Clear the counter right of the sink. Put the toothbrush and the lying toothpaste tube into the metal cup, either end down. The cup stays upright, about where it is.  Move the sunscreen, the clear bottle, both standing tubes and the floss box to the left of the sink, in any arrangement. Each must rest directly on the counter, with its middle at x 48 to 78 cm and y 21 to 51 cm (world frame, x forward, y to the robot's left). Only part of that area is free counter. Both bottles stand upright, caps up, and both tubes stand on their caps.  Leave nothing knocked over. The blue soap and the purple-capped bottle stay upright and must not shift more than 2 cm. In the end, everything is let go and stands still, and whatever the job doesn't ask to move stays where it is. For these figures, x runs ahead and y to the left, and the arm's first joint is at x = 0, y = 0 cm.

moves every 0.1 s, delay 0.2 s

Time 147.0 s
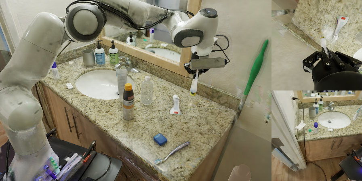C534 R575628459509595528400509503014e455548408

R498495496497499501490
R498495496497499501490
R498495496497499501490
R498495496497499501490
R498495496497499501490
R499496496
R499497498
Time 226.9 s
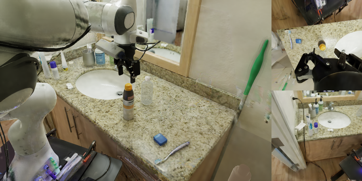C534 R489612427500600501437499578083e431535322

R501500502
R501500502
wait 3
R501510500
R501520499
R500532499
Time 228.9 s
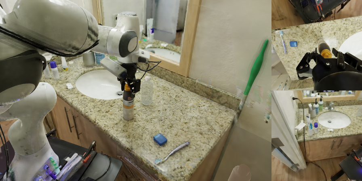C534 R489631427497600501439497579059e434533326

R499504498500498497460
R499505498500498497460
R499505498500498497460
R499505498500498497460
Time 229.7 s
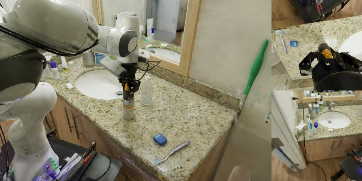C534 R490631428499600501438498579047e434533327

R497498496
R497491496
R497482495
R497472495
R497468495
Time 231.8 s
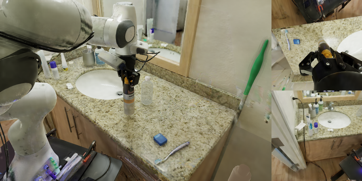C534 R490623428501600500438501578046e432533325

R497493498
R497493498
R497493498
R497493498
R498493498
R499495498
R499497499
hold
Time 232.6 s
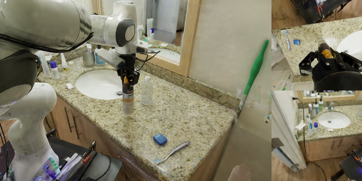C534 R489621427500600501438499578046e431533324

hold
hold
hold
R492500510
R484500520
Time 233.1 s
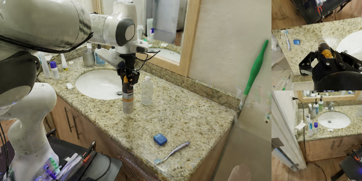C534 R489621427500600501438499578046e431533324

R476500531
R470502538
R468505542
R477507532498502498490
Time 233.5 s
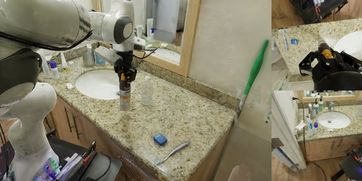C534 R483619433498600502436497577046e432533326

R479507533498503498490
R479507534499503498490
R476506539500503498490
R481505533500503498490
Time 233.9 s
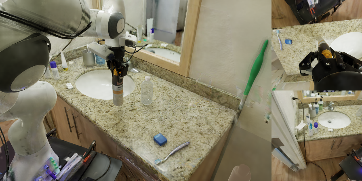C534 R476619441498600501435498576046e434530331

R481505535499503498490
R481504537499503498490
R478503541499503498490
R484503535499503497490
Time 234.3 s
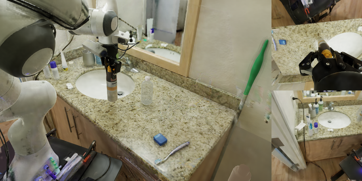C534 R467620451497600501435497576046e435527339

R483503536499503497490
R482503538499504497490
R479503542500504497490
R485503535500503497490
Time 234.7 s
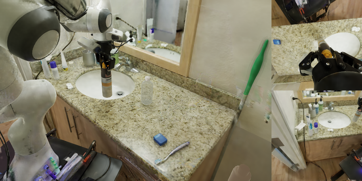C534 R459620461497600501435497576046e434523347

R485503536499503497490
R484503538499503497490
R481503542500504497490
R486504536500504497490
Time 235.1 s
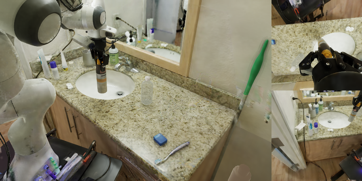C534 R451619470497600501435497576046e432520356

R486505537500504496490
R486505539500504496490
R483504542500504497490
R489504536500504496490
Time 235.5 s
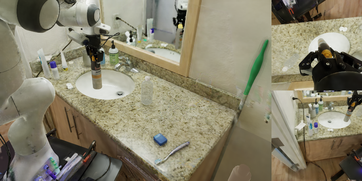C534 R443619480496600501435497576046e427518366

R489503537500503495490
R488503539500503495490
R485503543500502496490
R491503537500501495490
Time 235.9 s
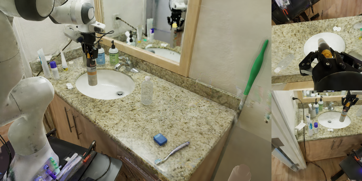C534 R435619489496600501437497577046e420516376

R493503539500501494490
R492503540500501494490
R489502543500502494490
R495502536500502493490
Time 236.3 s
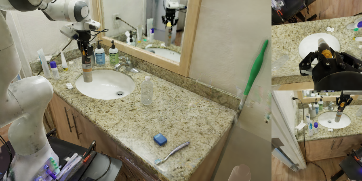C534 R427619499494600501437496577046e409516386

R492502536499501493490
R490502536499501494490
R487501539499501495490
R494501532498502495490
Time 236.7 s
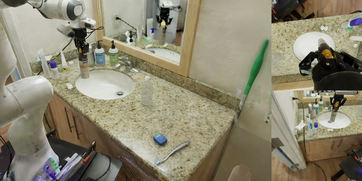C534 R419620509496600502436496577046e397519396

R494502534498502495490
R492502536498502496490
R489501540499502496490
R494501534499502496490
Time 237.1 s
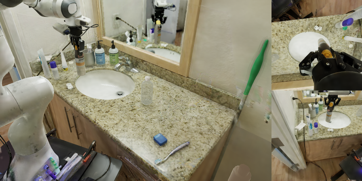C534 R412619518496600501436497577046e389523404

R493502535499502496490
R491502537499502496490
R488501542499503496490
R493501536499503496490
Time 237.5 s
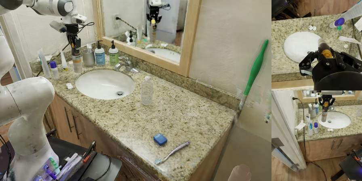C534 R406619526496600501435497576046e384528410

R492503537499504496490
R490505539499504496490
R488505542499505496490
R488511542499505496490
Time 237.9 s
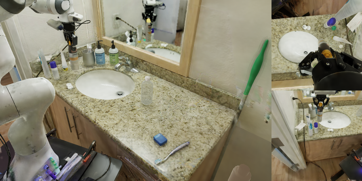C534 R397619536496600501434497575046e381535419

R491516539500505496490
R495519535500505496490
R502515526500505496490
R507515518500504496490
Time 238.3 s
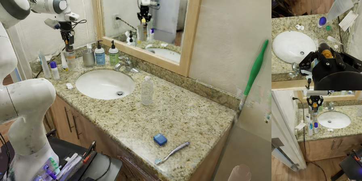C534 R390623545496600501434497575046e379542426

R511514512500504496490
R512514509500505497490
R512513508500505498490
R512512508501505498490
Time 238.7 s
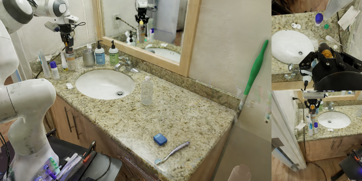C534 R389627548498600500434499575046e379547429

R512511509501505497490
R511511509502504497490
R511512509502504497490
R511511510502504497490
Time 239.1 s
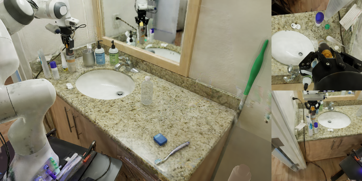C534 R389630548497600499435499576046e379548430

R512509509502505498490
R513507509502505498490
R513507509502505498490
R513507509502504497490
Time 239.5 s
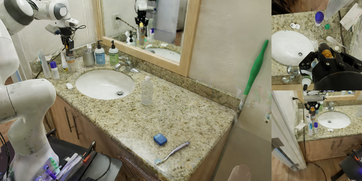C534 R389631548497600498434499576046e378548431

R512507508502504497490
R512507508502504497490
R512507508502504497490
R512507508502504497490
R512507508502504497490
R511507507502504497490
R510507505501503497490
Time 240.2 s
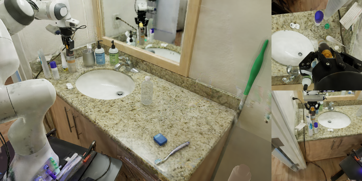C534 R389631549498600500436499576046e379548431

R507507502
R505507500
R505507500
R505507500
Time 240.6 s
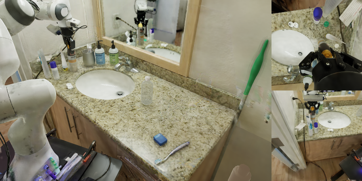C534 R391631550498600501437498578046e379549431

R505507500499500498529
R505507500499500498529
R505507500499500498529
R504505500499500498520
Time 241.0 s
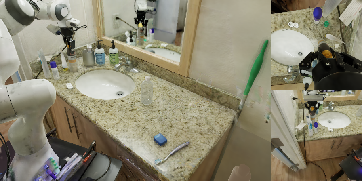C534 R391631550498600501437498578050e379549431

R503501501500500498511
R502498501
R502496501
R502496500
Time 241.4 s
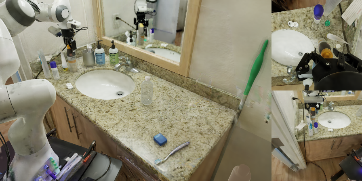C534 R391634550499600500437499578075e379550432

R501496500
R502497500
R502497500
R502497499
R502497499
R502487499
R502478499
R502467499
R502460496
R504451492
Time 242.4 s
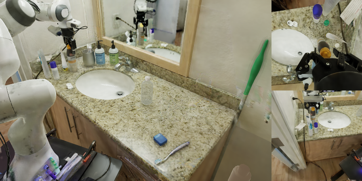C534 R391632551499600502437498578075e379549432

R506446489
R517446477497501500500
R527449466496501500500
R535464457496501501500
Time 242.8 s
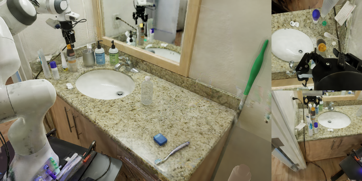C534 R391620552499600503437497578075e381547431

R537480451495501502500
R536493446495500503500
R525500454495498502500
R523504454496498502500
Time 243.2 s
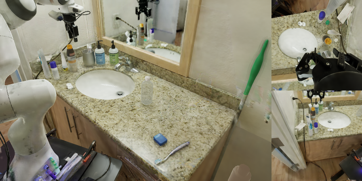C534 R401610546499600502440498580075e385541426

R523506454497498502500
R527507451498498502500
R522505457498498502500
R523504456498497503500
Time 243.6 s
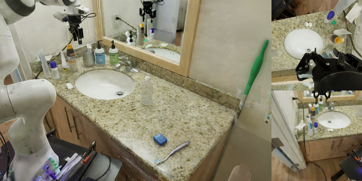C534 R410611537497600498441500580075e387535421

R524505454498497503500
R527506451498497503500
R521505457499498503500
R521505456499498503495
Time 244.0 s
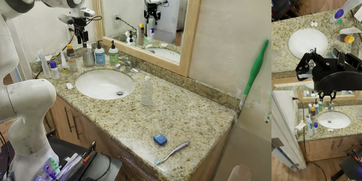C534 R418613528496600497441500581075e391530416

R522506455499498503495
R525508452498497503500
R519507459498497503500
R520507458498497504500
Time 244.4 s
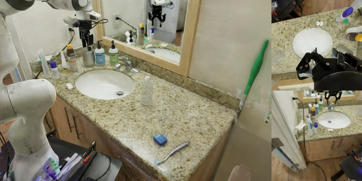C534 R427615520494600496442500581070e394526410

R522507457499497504500
R527508454498498504500
R521507460499498503500
R522507459499498504493
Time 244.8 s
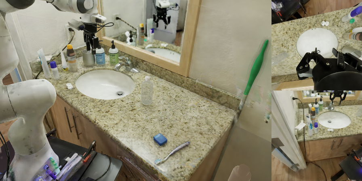C534 R436617510492599493442501582070e398523405

R522508458499497504493
R525509455498497504495
R519508461499497503500
R520508460499497504500
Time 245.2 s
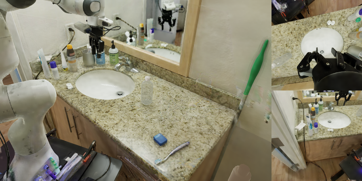C534 R444618501490599492443501582063e402521401

R521508459499497504500
R525509456499497504500
R519508462499498504500
R519509461499498504492
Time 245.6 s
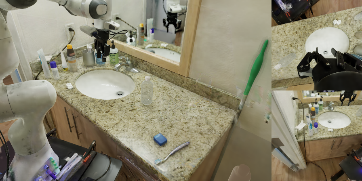C534 R453620492488599491443501582063e406519398

R519509460499497504492
R523510457498497504495
R517509463499497504500
R518509462499497504500
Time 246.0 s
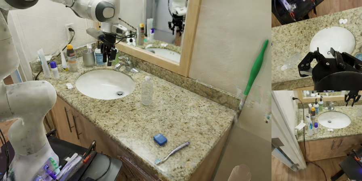C534 R460622485486598490444500583055e408519396

R519509460498497504500
R522510457498497504500
R516508462498497504500
R517509461498497504493
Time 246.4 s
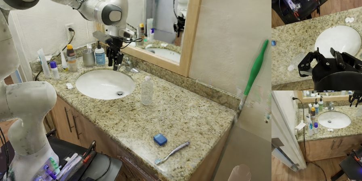C534 R470624476484598489445500583055e411518394

R518509460498497505493
R521510456497498505495
R516508462497498505500
R517509462497498505500
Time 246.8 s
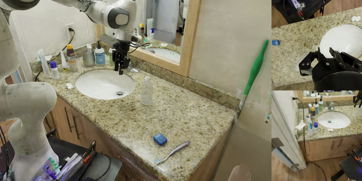C534 R477626468482598489445500584047e413518393

R518510461497497505500
R522513459496497505500
R516512465496498505500
R517511465497498505495
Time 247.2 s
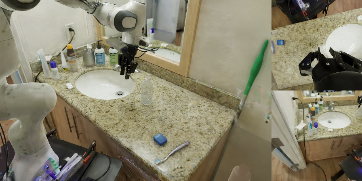C534 R486627458480597488445499584047e415519393

R518510466497499505495
R522510464497499506500
R516508471498499506500
R519507471498499506500
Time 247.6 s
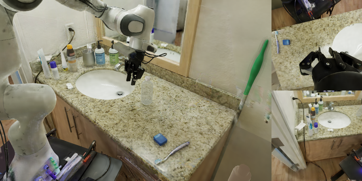C534 R494630448478596485445501584043e417520395

R521507471498499505500
R524508467498499506500
R518507473498499505500
R519507472498499506500
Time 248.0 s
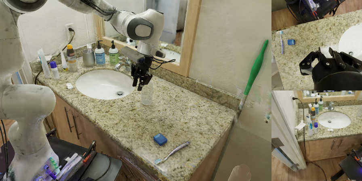C534 R501632440476596484446500584043e419522398

R521507472498499506500
R524508470498499506500
R519507476498499505500
R520507475498499505500
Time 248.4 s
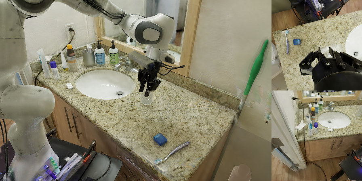C534 R509634431474595483447500584043e423524403

R521507474498499506500
R525507471499499506500
R520505476499499505500
R521506475499499505500
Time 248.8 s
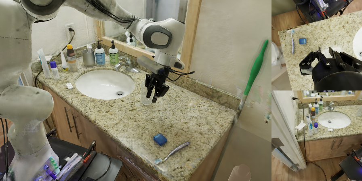C534 R518637422472594481447501585043e429529407

R522506475499499505500
R526506472499500506500
R520505477500500505500
R522505476500500505500
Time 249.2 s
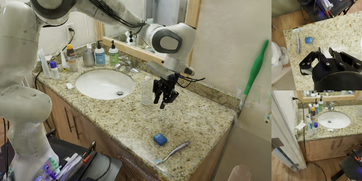C534 R525639413470593479447502585043e435533409

R524505475500499505500
R527505473500499506500
R521504478500499505500
R523505477500500505500
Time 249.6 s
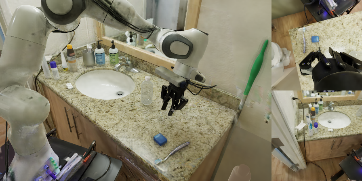C534 R533641405468592479448501585043e443538410

R525505476500500505500
R527504474500499505500
R528505472500499505500
R526505474500499504500
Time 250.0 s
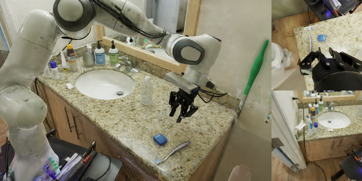C534 R540643397465591478448501586043e450544409

R523505479500500504500
R515502488500499504500
R511502492500499503500
R508502494501499503500
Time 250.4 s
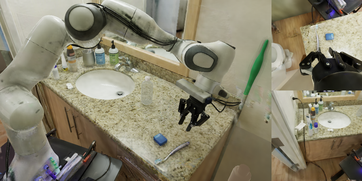C534 R548646388463590477449501586043e458550406

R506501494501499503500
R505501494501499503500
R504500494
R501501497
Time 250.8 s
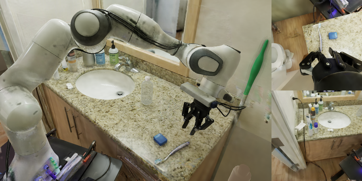C534 R551648385462589476449502586043e462554405

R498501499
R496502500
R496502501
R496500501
